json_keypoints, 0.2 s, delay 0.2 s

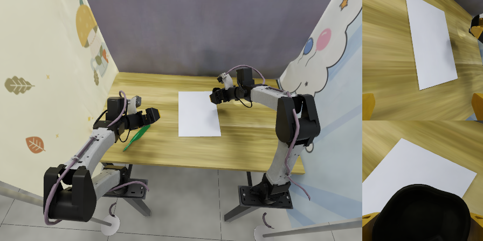R 458 -106 115, 47 58 -66, 64 -74 -20, 74. L 271 199 149, 59 -59 -55, -10 -73 68, 92. Camera -192 41 831, 56 3 -83, 6 -100 1
{"right": {"points": [401.4, -176.4, 194.3, 427.4, -71.8, 123.7, 487.7, -141.1, 105.4]}, "left": {"points": [200.6, 270.0, 215.0, 266.0, 158.4, 187.0, 276.8, 239.6, 111.2]}}

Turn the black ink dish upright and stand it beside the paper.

{"right": {"points": [462.1, -197.1, 171.1, 481.9, -130.3, 63.6, 525.2, -208.4, 60.2]}, "left": {"points": [196.6, 297.8, 200.7, 240.4, 214.7, 111.4, 263.4, 307.4, 90.1]}}
